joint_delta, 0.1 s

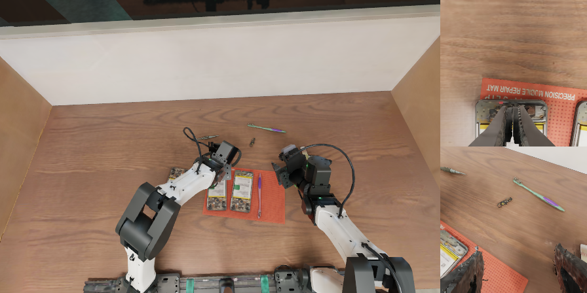R joints -2 79 31 13 -18 -20, 371 -211 126, 80 28 -54, 40 -91 13, 62. L joints -37 117 76 -28 -13 -31, 387 21 34, 41 -2 -91, -5 -100 0, 0. Camera 35 3 873, 48 0 -88, -3 -100 -2

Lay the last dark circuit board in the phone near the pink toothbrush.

R534684737332466343501 L506419463513495509500
